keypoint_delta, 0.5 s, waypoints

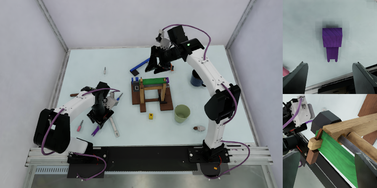R 30 700 540, -74 65 19, 67 66 33, 59. L -259 912 348, -3 100 -5, 79 -1 -62, 48. Camera 961, -2 87 50, 100 3 0

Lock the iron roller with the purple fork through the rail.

R500500500497497498503503501 L506530502498502509503500502
